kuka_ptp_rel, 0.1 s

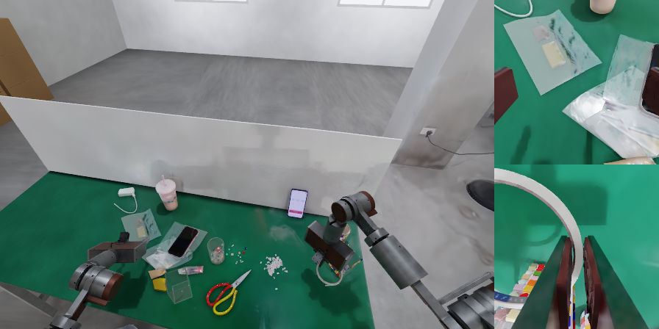R joints 134 -77 -125 -65 33 98 -104, 472 -270 110, -1 0 -100, 78 63 -1, 7. L joints -80 -89 102 -101 16 45 -20, 545 433 133, 74 2 -67, 3 -100 0, 84. Torso joints 168. Base. Camera 59 -2 950, 75 0 -66, 0 -100 0

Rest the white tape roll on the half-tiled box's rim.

R: PTP_REL {A1 0.30, A2 0.09, A3 0.20, A4 -0.42, A5 0.08, A6 0.75, A7 0.04}
R: GRIP(0.0)
